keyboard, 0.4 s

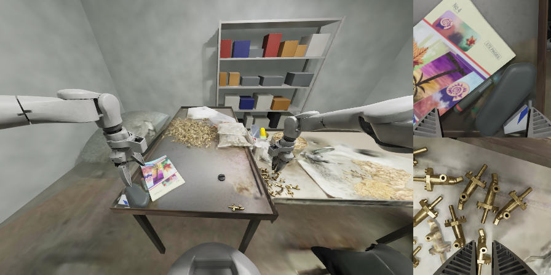R 436 599 532, 1 100 0, -23 0 97, 19. L -342 451 384, 0 100 0, -5 0 -100, 110. Base. Camera 573, -1 54 84, 100 1 0

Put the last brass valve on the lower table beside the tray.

R> a3 r3 s4 L> x1
